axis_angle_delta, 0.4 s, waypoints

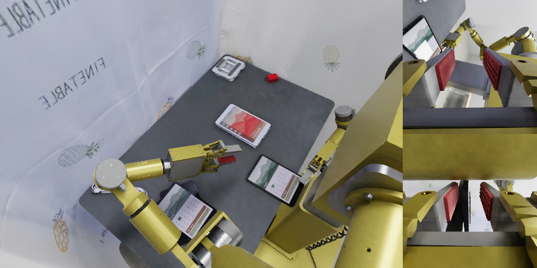R 88 -56 7, 16 99 1, 1 -1 100, 30. L 313 107 230, -55 -79 -27, -5 -30 95, 38. Camera 187 444 876, 32 -44 -84, -82 -58 0

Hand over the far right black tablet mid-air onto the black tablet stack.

right position: 0.0 -0.1 -0.2; rotation: -0.95 -0.28 0.10 0.6; gripper: 0.0
left position: 0.0 0.0 0.0; rotation: -0.38 0.05 0.92 0.1; gripper: 4.0
